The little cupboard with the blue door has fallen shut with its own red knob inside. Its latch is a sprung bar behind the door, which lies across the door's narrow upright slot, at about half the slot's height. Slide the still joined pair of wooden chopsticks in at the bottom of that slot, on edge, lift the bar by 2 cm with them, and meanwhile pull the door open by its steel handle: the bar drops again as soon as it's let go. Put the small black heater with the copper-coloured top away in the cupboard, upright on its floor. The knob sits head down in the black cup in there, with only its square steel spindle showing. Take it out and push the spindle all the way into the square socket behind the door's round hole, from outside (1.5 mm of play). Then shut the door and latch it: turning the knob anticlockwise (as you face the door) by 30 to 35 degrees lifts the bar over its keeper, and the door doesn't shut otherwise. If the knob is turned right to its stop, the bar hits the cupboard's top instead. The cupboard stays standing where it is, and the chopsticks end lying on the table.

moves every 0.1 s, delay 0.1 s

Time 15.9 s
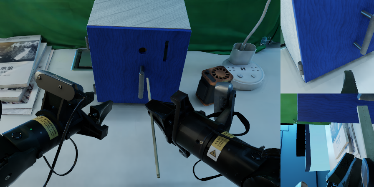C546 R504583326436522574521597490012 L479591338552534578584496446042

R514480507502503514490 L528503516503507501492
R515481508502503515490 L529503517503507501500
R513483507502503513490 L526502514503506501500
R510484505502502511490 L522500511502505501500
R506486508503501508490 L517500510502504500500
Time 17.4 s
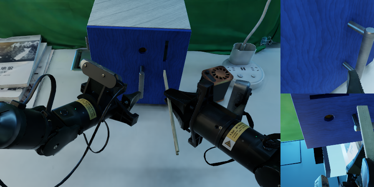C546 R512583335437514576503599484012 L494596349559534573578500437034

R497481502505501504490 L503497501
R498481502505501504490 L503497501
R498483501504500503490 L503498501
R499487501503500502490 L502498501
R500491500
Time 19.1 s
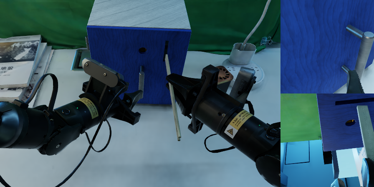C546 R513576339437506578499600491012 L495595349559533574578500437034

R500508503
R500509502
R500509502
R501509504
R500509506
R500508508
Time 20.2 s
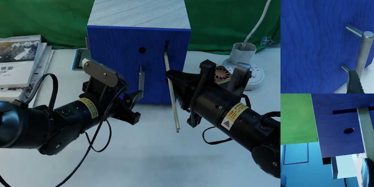C546 R513577343437508577499599490012 L495595349559533574578500437034

R500506508
R500505507
R500505507
R500505508
R500505507
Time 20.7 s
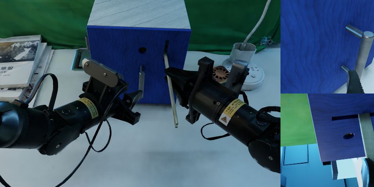C546 R512578346437508577499599490012 L495595349559533574578500437034

R500505507
R501505508
R501505507
R501505508
R500505508
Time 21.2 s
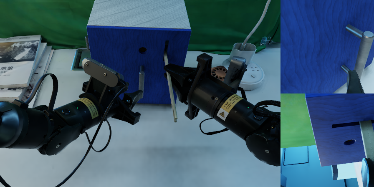C546 R512578349437508577499599490012 L495595349559533574578500437034

R500505507
R500505504
R501505502
R501505501
R501505501
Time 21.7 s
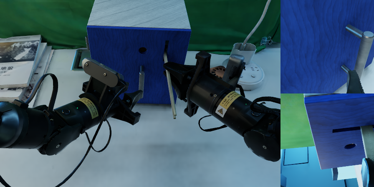C546 R512578350437508577499599489012 L495595349559533574578500437034

R500504501
R500504501
R500503500
R500502500
hold
hold
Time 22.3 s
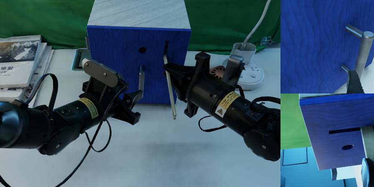C546 R512579351437509577500599488012 L495595349559533574578500437034

R501496500 L503502505
R501491500 L507503510
R500487500500501501490 L511505515
R500481500 L513506517
R500479499 L512507517500500500494
R500480499502500502490 L510507515500500500494
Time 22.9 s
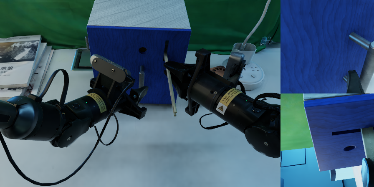C546 R513578351437511577501599487012 L499596354560531574578500437033

R500483499502500503490 L506506509
R500483499503500503490 L502503504500500501493
R500484499504500503490 L500502501500500501493
R500485500504500502490
R500484500504500502490
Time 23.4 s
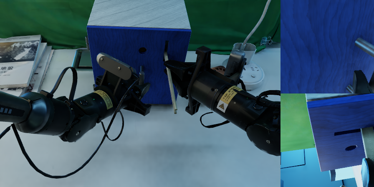C546 R512577351437512577500599485012 L501598357560531574578500437023

R500484500504500502490
R500486500504500502490
R500491500503500501490 L500500500499500500487
R500496500 L500500500499500500487
R500497500 L500501500499500500494
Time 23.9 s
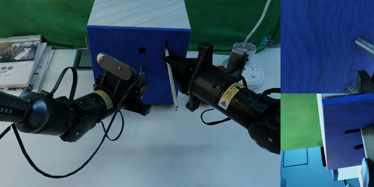C546 R512574351437510577499599487012 L501598357560531574577501437014

R500498500
hold
hold
R499500498 L499501499
R499500497500501500490 L498501497
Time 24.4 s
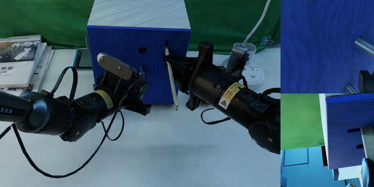C546 R512573351437509577499599488012 L501598357560531574578501437012

R498500493499503501490 L497501495
R497502490499504501490 L497501493
R498504491498504500490 L497502492
R498506491498504499490 L496502492
R497506490498504499490 L496501491
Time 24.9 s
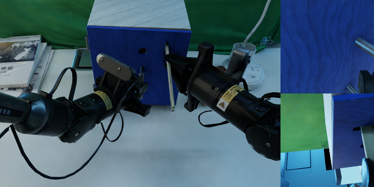C546 R512572349440507580497599490012 L501598356560532573577501437012

R497507490498504499490 L496502491
R498507491498503499490 L496502491
R498507492498503499490 L496501492
R498507494 L497501494
R498507496 L497501495
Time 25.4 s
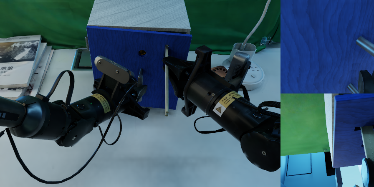C546 R511571346445507583497599490012 L500598355560532573577501436012

R499507497 L498501496
R499507497 L498501496
R499507497 L498501496
R499506497 L498501497
R499505498 L499501498
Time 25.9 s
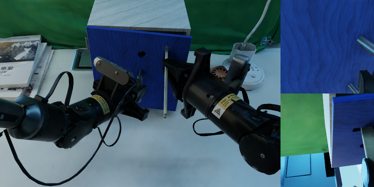C546 R511572346445507583497599490012 L500598354560532573577501437012

R500503499
R500502500
hold
hold
R500509500499499500490
R499515500
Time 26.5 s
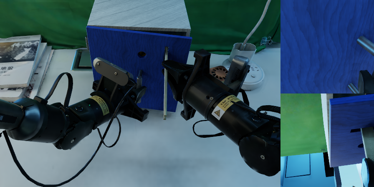C546 R511573345445508583497599489012 L500598353560532574577500437012

R498516489499498500490
R497514478
R496508467
R497500462
R500501466501500494490
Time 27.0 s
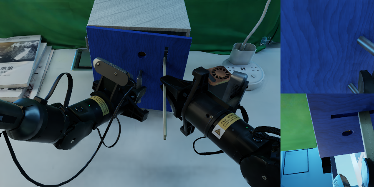C546 R510577338443509582498599488012 L500598353560532574577501437012

R503509472501499486490
R506518481502499479490
R507524485502498475490
R507526487502497474490
R507527488501497474490
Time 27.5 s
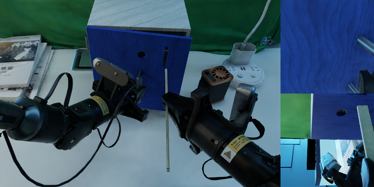C546 R511579327443515581519598495012 L500598353560532574577500437012

R506528490501497474490
R506528490501496474490
R506529491502495474490
R505529491502495474490
R505529492501495474490
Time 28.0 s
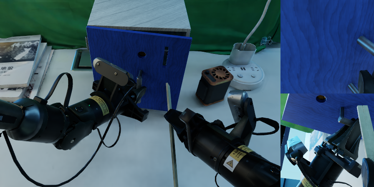C546 R513587324447529580551586503012 L500598353560532574577500437012

R505531492501495474490
R506533493500494473490
R506533493500493473490
R507534493500493473490
R508533493500493474490
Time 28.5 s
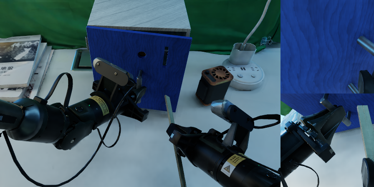C546 R515596322452541578576564513012 L500598353560532574577500437012

R509533494500493474490
R510533494500493474490
R510533494499492474490
R511533494499492474490
R512532494499492474490
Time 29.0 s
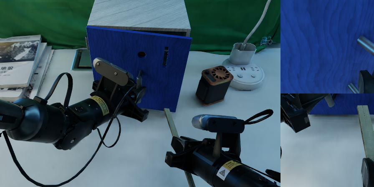C546 R519605321461552576591534524012 L500598353560532574577500437012

R512531494499492475490
R510532495498493479490
R508532495498495484490
R506529496498497489490
R505523497499498492490
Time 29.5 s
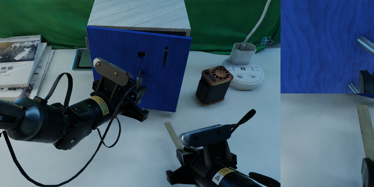C546 R523615320470560574594507533012 L500598353560532574577500437012

R503519497499498495490
R501517496498498497490
R501516496
R501516496
R501516497
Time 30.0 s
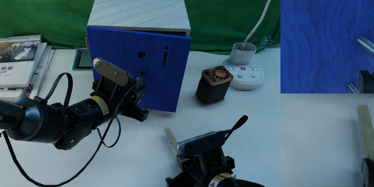C546 R523620320472562574594501535012 L500598353560532574577500437012

R501516497
R502513497
R502510497
R502508497
R502507497498500500519
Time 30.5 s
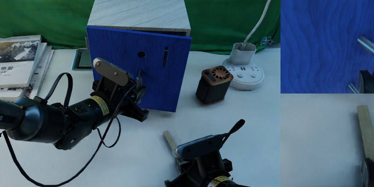C546 R523623320472562574594501535012 L500598353560532574577500437012

R502507497498500500519
R503507497498500499514
R503506497
R502504498
R501503499
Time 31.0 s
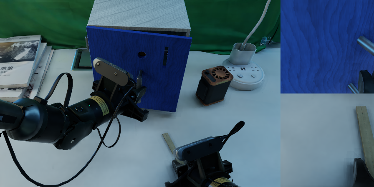C546 R523624320472562573594501535029 L500598353560532574577500437012

hold
hold
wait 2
R501490500
R503479501
R510471510503500501511 L499500499
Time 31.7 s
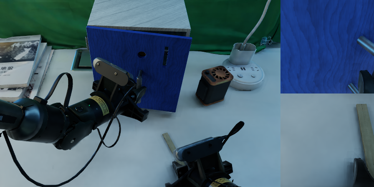C546 R523624319472563572593501536029 L500598353560532574577500437012

R518468520505501502511
R517473521506500502506
R520480523507498501514 L498500497
R523485525507497501514 L497501495
R522487525507498502507 L497501494
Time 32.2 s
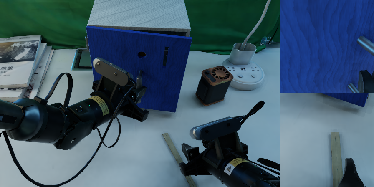C546 R531615327472559576594500534050 L500598353560532574577500437012

R522485526507498502514 L495501492
R523483529508497502513 L495501490
R522483527507498503507 L494501490500499500500
R521481529508497503514 L493501489
R522480531508497503514 L492501488
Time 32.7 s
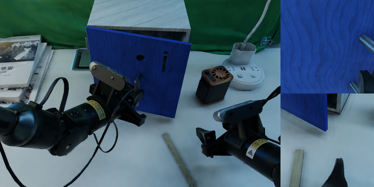C546 R542612337470554579593500536070 L498598350560531574578500437012

R521481529507497502506 L492501488
R521481528506497502514 L491501488
R523480529506497502513 L490501487
R521482526506497502506 L490501488
R518483523505497501507 L488501488
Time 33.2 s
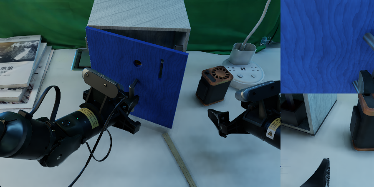C546 R553606349467548581593501537092 L495598346559531574578500437012

R516484521505497501507 L485501487500499501500
R510487515504498501500 L483501486
R504490509503499501500 L482501486
R499493505 L481501487
R499493504 L480501488
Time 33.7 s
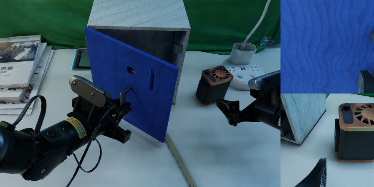C546 R558603354465546582592501539099 L490598340559532574579500438012

R499493504 L480501489
R499493504 L479501490
R499494504 L478501491
R499495503 L478501492500499500500
R500497501 L477500493
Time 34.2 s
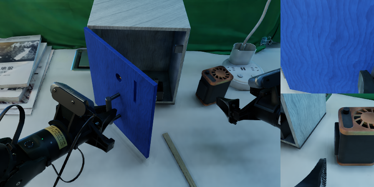C546 R558602355464544582592500540099 L482599336559532574578500438012

L477500494
L477500496
L480500497
L484499498
L486499499500499501500
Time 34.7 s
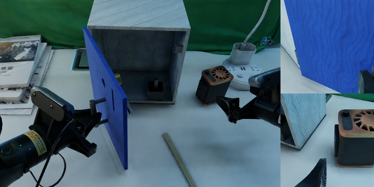C546 R558602355464544583592500540099 L475599334559532574578500438012

L487499500
L488499500
L491499500
L491499501
L490499501
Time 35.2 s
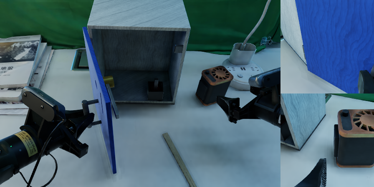C546 R558602355464544583592500539099 L471599333558533574579500438012

L490499501
L491499501
L494499501
L495499501
L496499501
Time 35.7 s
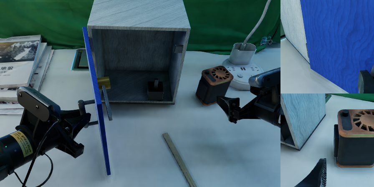C546 R558602355464544583592500539099 L469599333559533574578500438012

L496499501
L496499501
L496499501
L497499501
hold
hold
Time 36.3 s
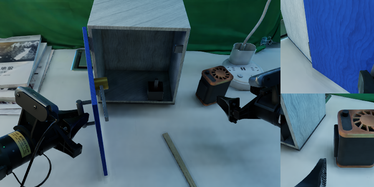C546 R558602355464544583592500539099 L468599333558533575579500439012

hold
R496503510
R491506521498500500500
R487510530
R487515533
R491515523
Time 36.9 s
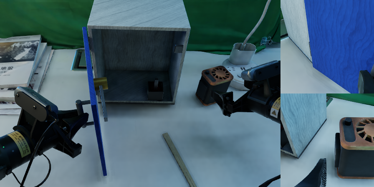C546 R555603361463543582591500541099 L468599333558533575579500439012

R493514520
R493514518
R493513518
R494512515
R495511513
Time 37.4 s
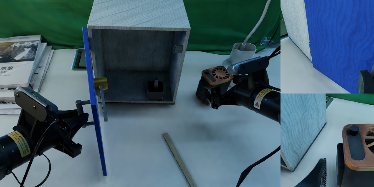C546 R552607369463544582592501540099 L468599333558533575579500439012

R496510511
R496510510
R496509509
R496509509
R496509508
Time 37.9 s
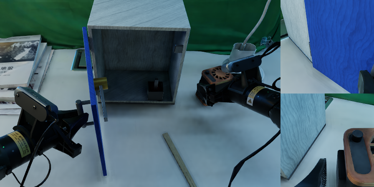C546 R550609373464544582592501540099 L468599333558533575579500439012

R496508506
R498507504
R499506503
R499505502499500499460
R499505502499500499460
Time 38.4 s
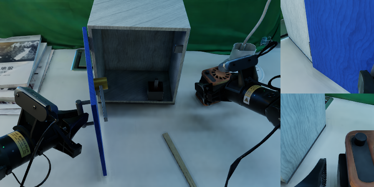C546 R550610375464544582592501540091 L468599333558533575579500439012

R499505501499500499460
R499505501499500499460
R499505500499500499460
R500505500499500499460
R500504499
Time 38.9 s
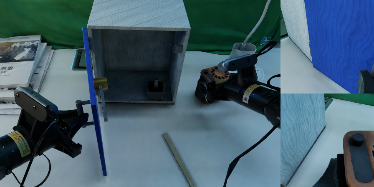C546 R549610375464544582592501540077 L468599333558533575579500439012

R500504499
R500504498
R500504498
R500504499
R500503499
R500503499
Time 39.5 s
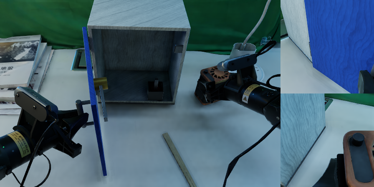C546 R549610376464544582592500540077 L468599333558533575579500439012

R501503499
R501503499
R500503499
R499492497
R498480495
R493476483
R486472472
R483469470503500502490
R478470470505500504490
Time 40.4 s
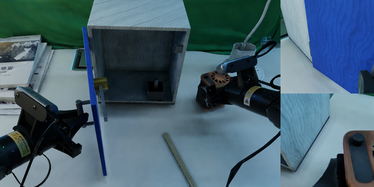C546 R548610368466551579592499540077 L468599333558533575579500439012

R475470472507500505490
R474470473509501505490
R470469477509501506490
R466468481510501506490
R463469484510501506490
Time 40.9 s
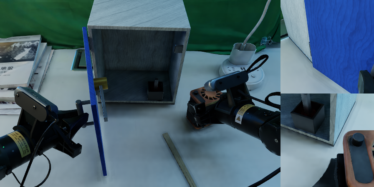C546 R538610353466554577591499541077 L468599333558533575579500439012

R461467490510501506490
R459467495510501506490
R459466499510502507490
R458466506509502507490
R457465511509503508490
